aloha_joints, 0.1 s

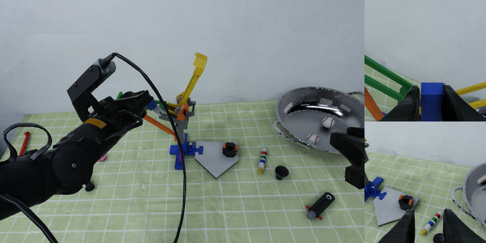R joints 24 35 -31 -16 26 17, 234 -218 277, 87 27 -42, 30 -96 0, 20. L joints -31 77 -40 -33 -22 -13, 379 120 258, 92 -31 -25, -9 -78 62, 17. Camera 13 14 547, 71 4 -70, 0 -100 -7
[-0.543, 1.347, -0.706, -0.583, -0.392, -0.222, 0.17, 0.425, 0.612, -0.547, -0.272, 0.449, 0.295, 0.20]

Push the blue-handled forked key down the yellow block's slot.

[-0.498, 1.457, -0.834, -0.482, -0.399, -0.343, 0.00, 0.425, 0.612, -0.547, -0.272, 0.449, 0.295, 0.20]
